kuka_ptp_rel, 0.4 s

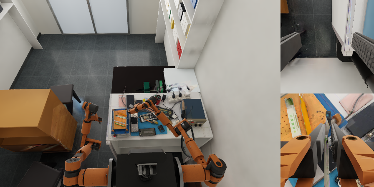R joints 158 -100 -131 -54 45 81 -11, 572 101 155, 30 45 -84, 82 -58 -2, 10. L joints -119 -88 105 -111 -13 138 -22, 456 392 161, 1 0 -100, -1 -100 0, 72. Camera -88 42 1437, 55 -3 -83, -4 -100 2

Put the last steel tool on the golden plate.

R: PTP_REL {A1 5.16, A2 -11.37, A3 2.06, A4 10.85, A5 0.88, A6 0.18, A7 -9.56}
R: GRIP(5.8)
